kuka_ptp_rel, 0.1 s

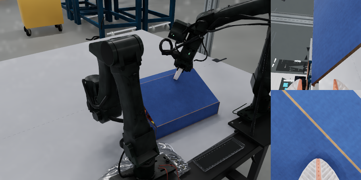R joints 42 88 68 -50 -3 -2, 253 -55 150, 21 25 -94, 69 -72 -4, 0. L joints 7 108 24 77 80 90, 298 141 142, 23 -97 -4, -12 1 -99, 31. Camera -404 589 625, 71 -48 -51, -56 -83 0

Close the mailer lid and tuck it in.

L: PTP_REL {A1 -0.36, A2 0.33, A3 0.41, A4 0.12, A5 -0.08, A6 -0.21}
L: GRIP(30.2)
